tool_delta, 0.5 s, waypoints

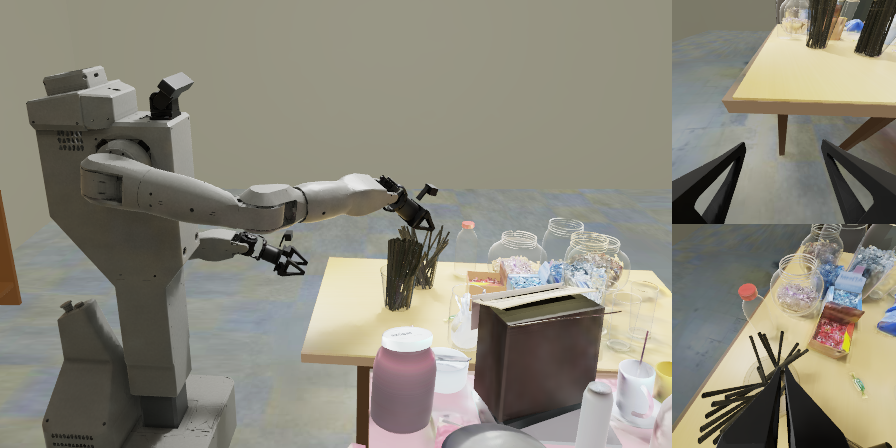R 290 674 1809, 71 65 27, 32 4 -95, 5. L -114 886 1991, 92 38 -8, -8 -2 -100, 89. Base. Camera 881, 0 34 94, 100 0 0

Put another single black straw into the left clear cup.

R499500500500500500515 L500500500
